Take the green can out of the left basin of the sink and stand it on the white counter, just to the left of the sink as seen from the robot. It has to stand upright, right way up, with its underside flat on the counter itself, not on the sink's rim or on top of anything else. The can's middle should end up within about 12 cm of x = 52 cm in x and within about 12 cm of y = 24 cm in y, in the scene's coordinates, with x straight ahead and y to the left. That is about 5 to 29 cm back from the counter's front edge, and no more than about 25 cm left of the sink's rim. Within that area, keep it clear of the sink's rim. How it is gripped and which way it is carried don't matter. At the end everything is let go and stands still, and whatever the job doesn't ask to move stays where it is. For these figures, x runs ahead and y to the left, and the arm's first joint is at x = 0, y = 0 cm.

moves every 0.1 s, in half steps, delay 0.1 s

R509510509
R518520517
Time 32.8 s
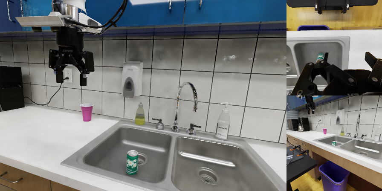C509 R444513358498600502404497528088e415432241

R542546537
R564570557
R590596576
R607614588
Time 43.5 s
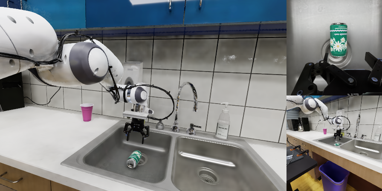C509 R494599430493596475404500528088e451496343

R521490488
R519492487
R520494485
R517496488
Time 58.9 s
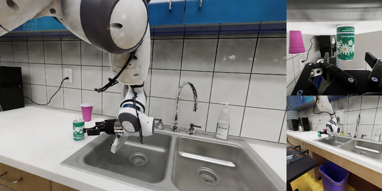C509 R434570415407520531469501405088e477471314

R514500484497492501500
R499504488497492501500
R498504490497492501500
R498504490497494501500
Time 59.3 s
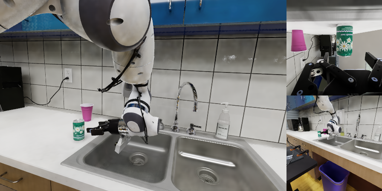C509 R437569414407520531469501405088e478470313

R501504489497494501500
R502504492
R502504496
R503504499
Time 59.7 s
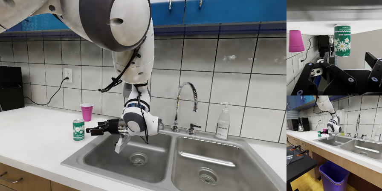C509 R437569413406520528471500404088e478470313

R502504501
R502504501
R501504503
R499504502
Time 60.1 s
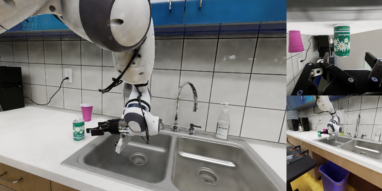C509 R437569413406520528472500404088e478471313

hold
hold
hold
hold
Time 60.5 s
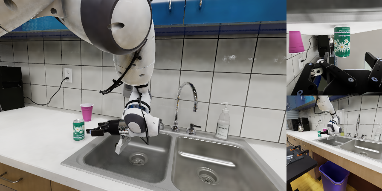C509 R437570413406520528472499404088e479472313

hold
hold
hold
hold
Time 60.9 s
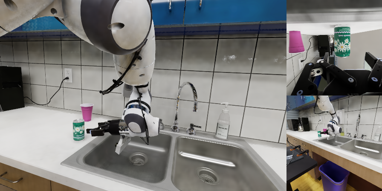C509 R437570413406520528472499404088e479472313

hold
hold
hold
hold
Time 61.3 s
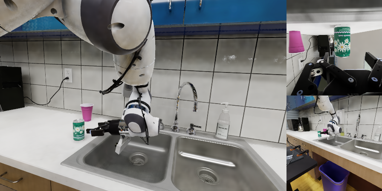C509 R437570413406520528472499404088e479472313

hold
hold
hold
hold
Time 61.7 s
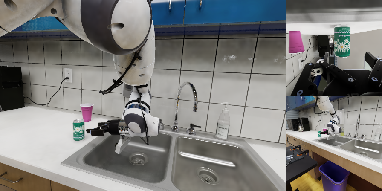C509 R437570413406520528472499404088e479472313

done
